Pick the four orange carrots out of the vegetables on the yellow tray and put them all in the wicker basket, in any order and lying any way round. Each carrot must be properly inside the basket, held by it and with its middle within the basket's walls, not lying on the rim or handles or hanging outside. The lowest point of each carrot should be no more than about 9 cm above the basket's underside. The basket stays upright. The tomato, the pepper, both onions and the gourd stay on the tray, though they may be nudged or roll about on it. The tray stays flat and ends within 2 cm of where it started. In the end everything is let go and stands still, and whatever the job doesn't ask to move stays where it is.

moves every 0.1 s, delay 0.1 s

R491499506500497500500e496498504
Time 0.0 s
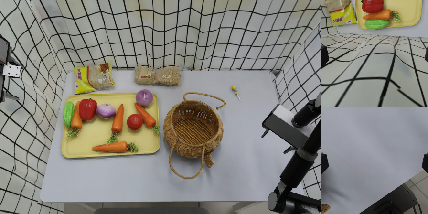C560 R599705329499600499574500433082e590699280 L400635345502595531500531405082e438528251

R468495521501488501500e486493513
R438488538503477501500e474485523
R413480546505470500500e465477531
R396474545506465499500e459470534
R390470536506463496500e457466533
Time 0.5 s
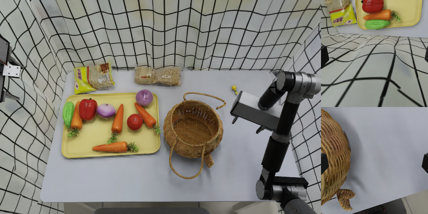C560 R562697348498600506596503473082e578691290 L400635345502595531500531405082e438528251

R395471524506466493500e460464529
R410475513506472492500e465466523
R433482505505479493500e473473516
R461489502503488496500e484483509
R487496501501496498500e494493504
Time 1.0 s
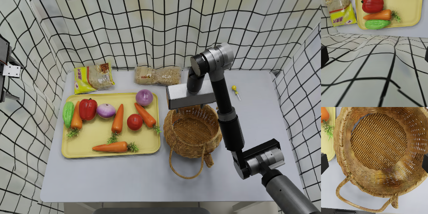C560 R521686354504599515598493519082e562677301 L400635345502595531500531405082e438528251

hold
hold
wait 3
R494505502500498499500e499500500
R479518508502493497500e496500499
R461534513503487495500e493501497
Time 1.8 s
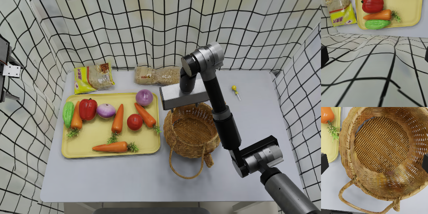C560 R517688356506598517597490523082e560676301 L400635345502595531500531405082e438528251

R450550512503483493500e491500496
R448561510504481492500e490500496
R454565508504482492500e491500496
R465561506503486493500e491499497
R478550505502490494500e493499497
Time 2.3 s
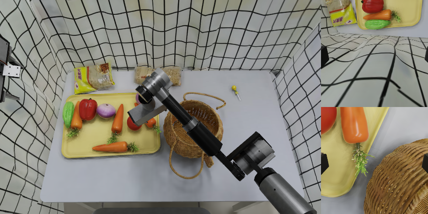C560 R490721362511595528581475553082e556676299 L400635345502595531500531405082e438528251

R489531503501494496500e495500498
R496511500e499500499
hold
hold
hold
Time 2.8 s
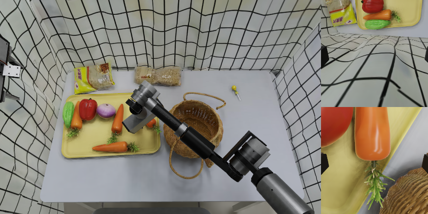C560 R487729363512595529577472557082e554676299 L400635345502595531500531405082e438528251

hold
R502504497500499500474
R503508494500498500475
R503511499500498500494
R502513504
R502513504
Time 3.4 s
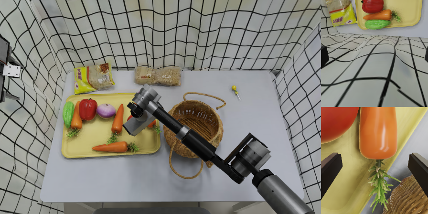C560 R487732362511595530576473559057e556678298 L400635345502595531500531405082e438528251

R502513503
R502513503
R502512503
R502510503
R501508502
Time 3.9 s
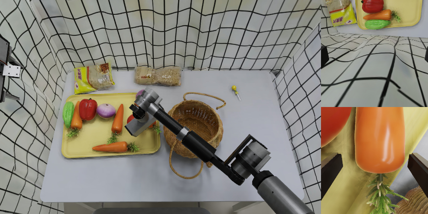C560 R487739364511595530576473559057e556679297 L400635345502595531500531405082e438528251

R501505501500500500465
R501501500500500500465
R500500500500500500484
R500501500500500500484
R500500500500500500484
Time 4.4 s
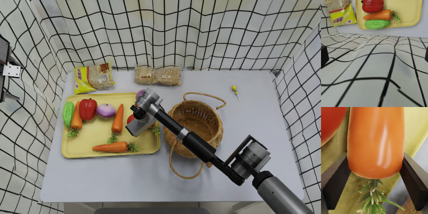C560 R488740364511595530576473559038e556679297 L400635345502595531500531405082e438528251

R500494499
R500488499
R499487500
R499491500
R499491500
R500488499
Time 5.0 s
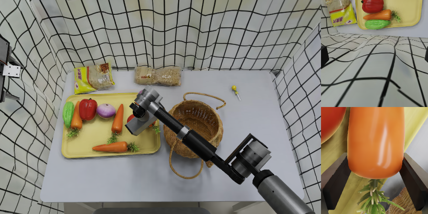C560 R488735364512595530576472559038e556678298 L400635345502595531500531405082e438528251

R499486499
R499486499
R499486499
R499486499
R499486500
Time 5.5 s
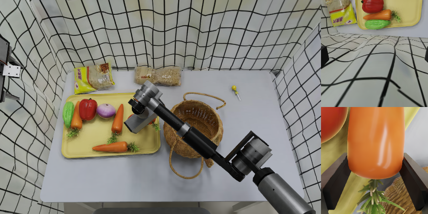C560 R488728363512595530576472559038e556677299 L400635345502595531500531405082e438528251

R499490500
R499495500
hold
hold
hold
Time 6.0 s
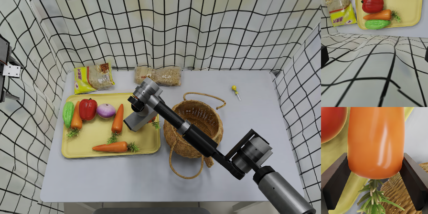C560 R488725363512595530576472559038e556676300 L400635345502595531500531405082e438528251

hold
R502497498499501500490e501500500
R507489492497503502490e503502500
R513477485495505503490e506504499
R522467479493507504490e508505499
R530460475491509506490e511507499
R539456473491510506490e512507499
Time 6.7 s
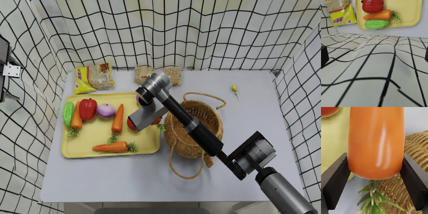C560 R497710353509598517583483553038e559677300 L400635345502595531500531405082e438528251

R546455471491511506490e513508498
R551457470491512506490e514507498
R553462470492512506490e514507499
R550468470493511505490e514507498
R544476473494509504490e511505499
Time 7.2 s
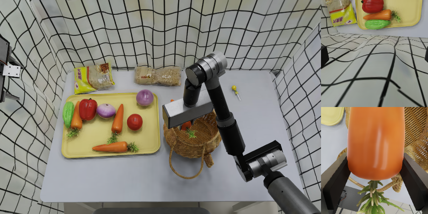C560 R522690338502600501593498538038e565680299 L400635345502595531500531405082e438528251

R533483480496507503490e509504499
R519491488498505502490e505502499
R507497496e502501500
hold
hold
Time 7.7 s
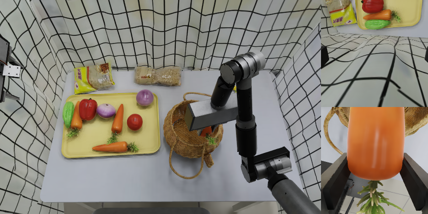C560 R535683330498600495596504529038e568682299 L400635345502595531500531405082e438528251

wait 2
R498504503499500499490e500500500
R494514511496500499490e500500500
R491528520493500500490e501501499
R490540524491500499490e501502499
R491550523489501498490e501502499
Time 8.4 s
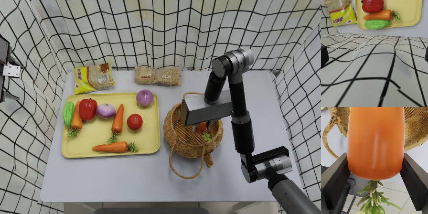C560 R531692337498599488596505528038e569682299 L400635345502595531500531405082e438528251

R492555519489501499490e502502499
R496553513490501499490e502502499
R499544508492501498490e501501499
R500528503495501499490e500500500
R500510500e500500500
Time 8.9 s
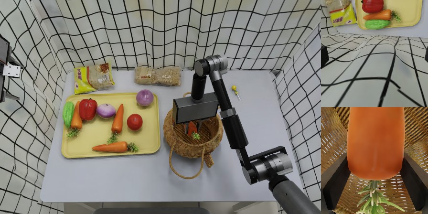C560 R528719345501596471597507525038e570684298 L400635345502595531500531405082e438528251

hold
hold
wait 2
R498505498502501502490
R496510495504502504490
R498511494504502504490
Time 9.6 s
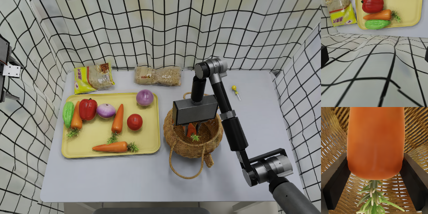C560 R527721344497597474597509524038e570686295 L400635345502595531500531405082e438528251

R498511494504502504490
R497511494504502504490
R497510494503502504490
R499505496e509506495
R499505497502501502490e509506496
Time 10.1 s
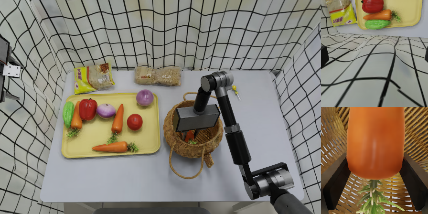C560 R526726341490597480597514521038e573693288 L400635345502595531500531405082e438528251

R499507498504501502490
R499505497
R500502498500500500519
R500500500500500500519
R500500500500500500505
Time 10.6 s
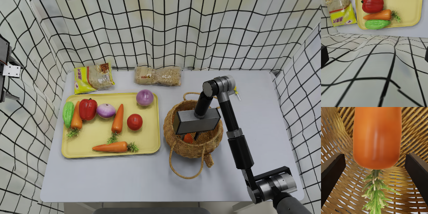C560 R525728341488598483596516521056e575695286 L400635345502595531500531405082e438528251

hold
hold
hold
R501494502498499498500
R502489504496499497500
R503487505496498497500
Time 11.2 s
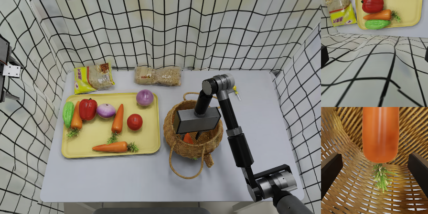C560 R526726341490597480597514521056e574693289 L400635345502595531500531405082e438528251

R503486505496498496500
R502486505497498496500
R501488505497498497500
R501495503e503493510
Re505498504
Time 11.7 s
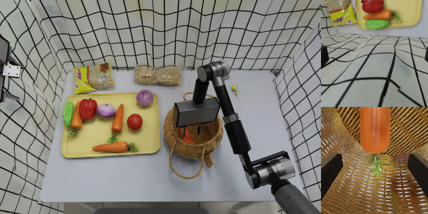C560 R527720343496596474597510524056e573687296 L400635345502595531500531405082e438528251

hold
hold
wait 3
R494479509507502500500e498494506
R483434527522507500500e494480519
R476403532531510501500e491469527
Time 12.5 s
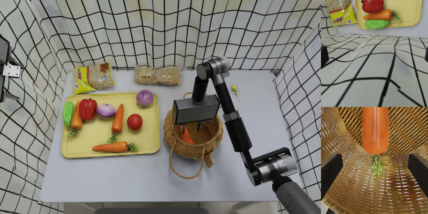C560 R524707349496599489598506519056e573684299 L400635345502595531500531405082e438528251

R480420520525507502500e492473522
R491466507511502501500e497488509
R499494502
hold
hold
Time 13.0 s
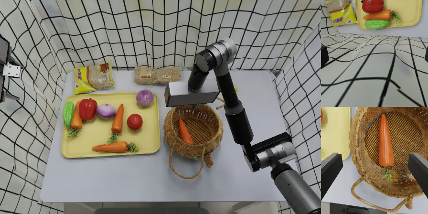C560 R518687354493599511599505515056e570676305 L400635345502595531500531405082e438528251

hold
R497503501500501500500e499501499
R488509504502502501500e498504496
R477517507505504502500e496507493
R467525509506506503500e494509490
R459531509507506504500e492511488
R453534507508507505500e492512486
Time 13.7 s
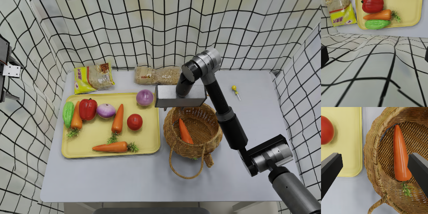C560 R504697359490597522599509506056e568680301 L400635345502595531500531405082e438528251

R447537504508507506500e491512485
R444538500508506508500e491513484
R444537495508505509500e491513483
R445534491507504510500e491512483
R449531488505504510500e492510484
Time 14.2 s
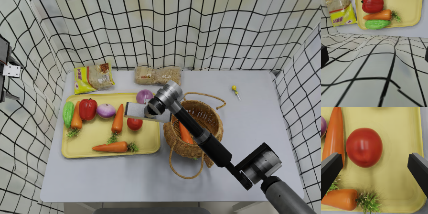C560 R473716359476589539596527496056e563686293 L400635345502595531500531405082e438528251

R455527486504503509500e493509486
R462521486503501508500e494507488
R472515488502501507500e496506491
R484509492501501504500e498503495
R495504497e499501498
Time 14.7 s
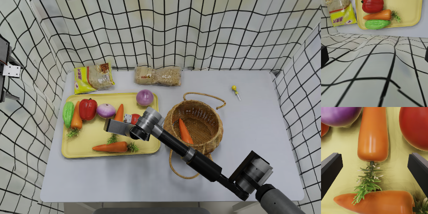C560 R456725353466583544591540495056e561689288 L400635345502595531500531405082e438528251

R499500500
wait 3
R498505502
R496510505500499500500
R496512506
R497510505e502496507
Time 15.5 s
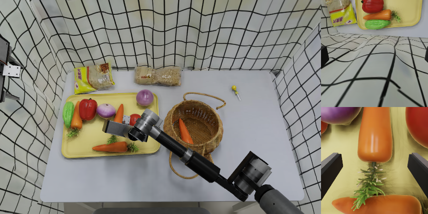C560 R454729355466583544591541495056e560689288 L400635345502595531500531405082e438528251

R497509506e502494509
R497509510
R498507506
R497507504
R496510505
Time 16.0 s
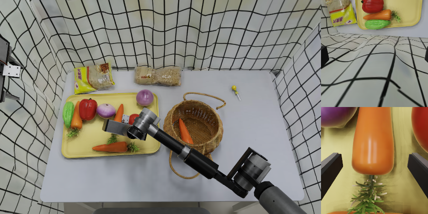C560 R452734358466583544591541495056e559687290 L400635345502595531500531405082e438528251

R496511506
R495511506
R497506503
R498504502
R498506503
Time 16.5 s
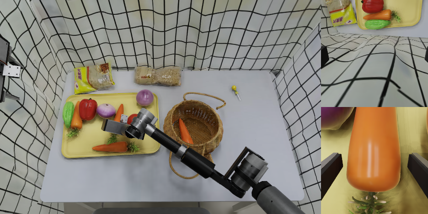C560 R450738361466583544591541495056e557687289 L400635345502595531500531405082e438528251

R499504502500499500465
R499501500500499500465
R500500500500500500482
R500500501500500500482
R500500501500500500482
R501494499
R501488498
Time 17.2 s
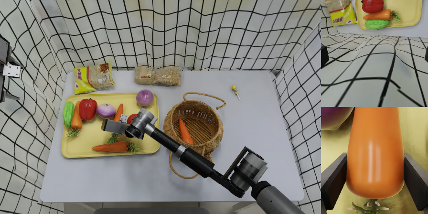C560 R450739361465583544591540496040e557686290 L400635345502595531500531405082e438528251

R501488500
R501488500
R501487499
R501486499
R501486499
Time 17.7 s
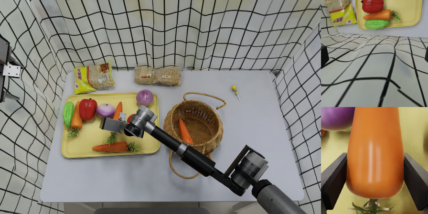C560 R450732359465583543591540496040e557685291 L400635345502595531500531405082e438528251

R501486499
R501486499
R501490499
R501497500e503497505
Re503498504
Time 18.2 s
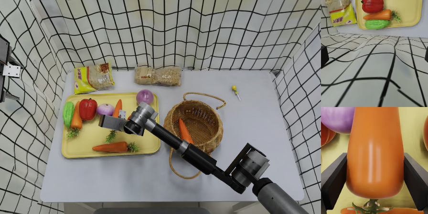C560 R451726359465583543591541496040e557684292 L400635345502595531500531405082e438528251

hold
hold
hold
R501498501e500500500
R507495501501498497490e501500500
R515491502501496495490e502500501
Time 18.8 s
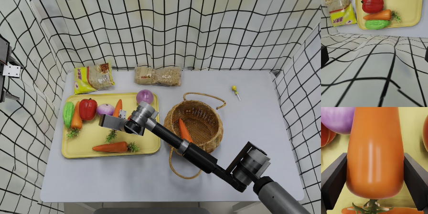C560 R452725359466583543592539498040e558684293 L400635345502595531500531405082e438528251

R521487503500495493490e503500501
R529483503500494491490e503500501
R535479503499493490490e505501501
R541477503499492489490e505501501
R547475502498492489490e507502501
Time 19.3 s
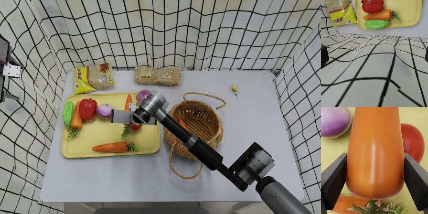C560 R470715360477589539597521511040e560684294 L400635345502595531500531405082e438528251

R553474500497491489490e508502501
R556473498496490490490e508502502
R559474494494490490490e508501502
R560475491493490491490e508501502
R559477488493491492490e509501502
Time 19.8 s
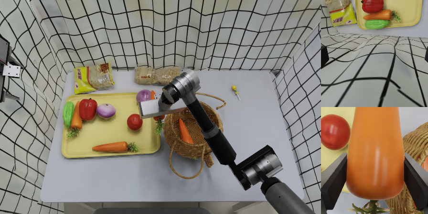C560 R502702358490596527596501530040e564685295 L400635345502595531500531405082e438528251

R557478484493491494490e509501502
R553480482492491495490e508501501
R548483480492492496490e507500502
R542485480493493498490e508501501
R535487482493494499490e506501501
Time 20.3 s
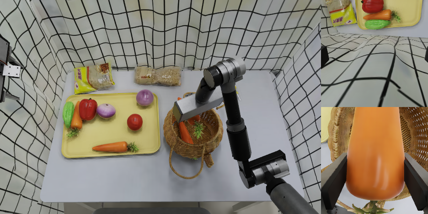C560 R530692347497599511589497546040e568685296 L400635345502595531500531405082e438528251

R527490484494495500490e505500501
R519493488496496500490e504501500
R511496494e503501500
R504499498e502501500
hold
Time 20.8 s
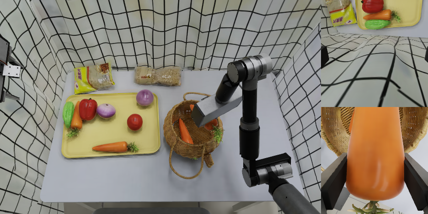C560 R539688342497600505586500551040e570685296 L400635345502595531500531405082e438528251

hold
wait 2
R498508505499500500490e500502498
R496529515496500499490e501505495
R494553521492501498490e503509491
R495568520491501497490e503511489
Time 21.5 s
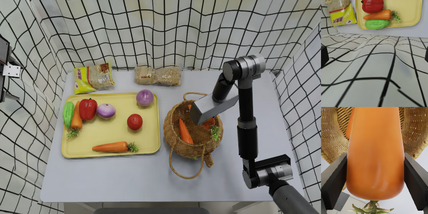C560 R538697346498600501586501551040e570687295 L400635345502595531500531405082e438528251

R498567513492501497490e503510489
R500546505494501498490e502507492
R500518500497500499490e500502497
R500503500
hold
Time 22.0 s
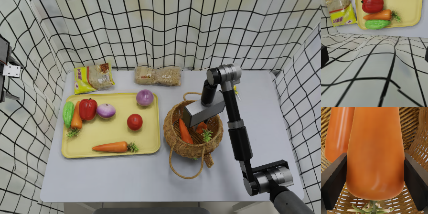C560 R537720351501600491587503549040e572691290 L400635345502595531500531405082e438528251

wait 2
R502505498503499499490
R504510496506498498490
R504510496505498498490
R504510496505499498490
R504510496506498498490
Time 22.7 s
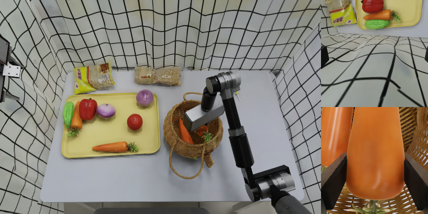C560 R538724350504600499586497552040e574695286 L400635345502595531500531405082e438528251

R504510496505498498490
R504509497504499498490e511508492
R503508497504499498490e511507493
R503504498502499498517
R501501499500500500517
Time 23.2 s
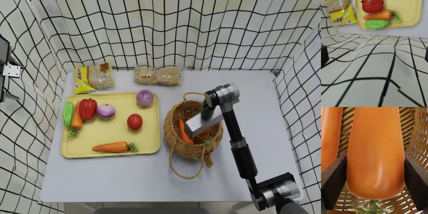C560 R540728349508599507584490554051e578699281 L400635345502595531500531405082e438528251

R500500500500500500505
hold
hold
hold
R498495501498501501500
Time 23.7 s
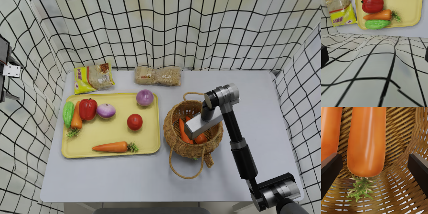C560 R540728349508599507584490554056e578698282 L400635345502595531500531405082e438528251

R497489502496502502500
R496486504495502502500
R496486504495502502500
R497486504495502502500
R497488503496501502500
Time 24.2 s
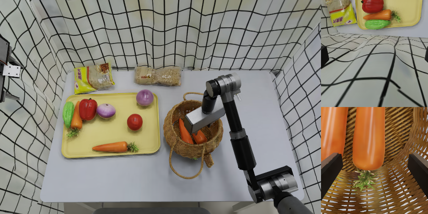C560 R539722350505600497586497551056e575694287 L400635345502595531500531405082e438528251

R498494502
hold
hold
hold
R487485504500496502500e494491510
R460452511499486507500e480469530
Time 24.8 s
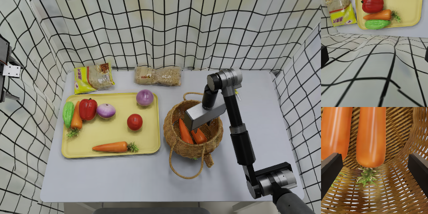C560 R537718351503600495585500552056e572689292 L400635345502595531500531405082e438528251

R443428511499478509500e471453541
R455438507500482507500e476459531
R481472503501493503500e489481513
R496495501
hold
